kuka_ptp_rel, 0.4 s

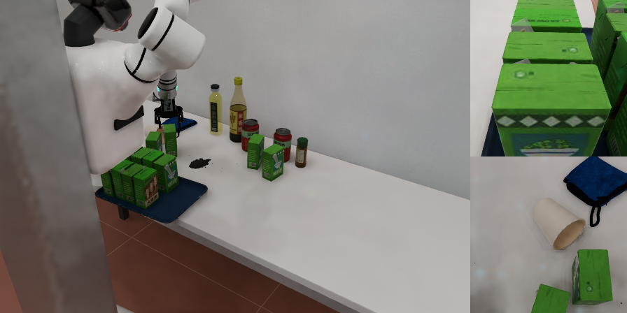R joints 122 102 -25 74 123 -11 -134, 376 78 151, 31 25 -92, 63 -78 0, 56. L joints -21 -88 157 50 31 49 -45, 195 148 14, 0 -72 -69, -100 1 0, 0. Camera -659 -744 788, 75 42 -51, 49 -87 0

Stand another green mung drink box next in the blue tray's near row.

R: PTP_REL {A1 -2.62, A2 1.09, A3 2.48, A4 -4.12, A5 0.00, A6 -3.10, A7 -2.94}
R: GRIP(56.5)
